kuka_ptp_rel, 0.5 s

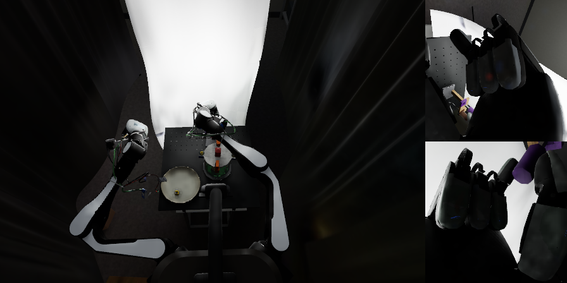R joints 1 -120 120 -52 -55 -17, 612 15 182, 2 23 -97, -99 17 2, 21, tips 39 95 68, 43 51 75, 23 76 1, 39 72 -12, 53 71 -25. L joints -12 -39 56 52 50 46, 473 365 217, 0 0 -100, 100 0 0, 28, tips 33 -100 76, 36 -50 82, 15 -76 10, 30 -76 -4, 44 -76 -15. Camera -127 35 1157, 54 -3 -84, -4 -100 1

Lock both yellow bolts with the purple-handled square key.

R: PTP_REL {A1 -0.03, A2 0.63, A3 -1.28, A4 -0.76, A5 0.15, A6 0.59}
R: GRIP(0.0)
L: GRIP(33.3)
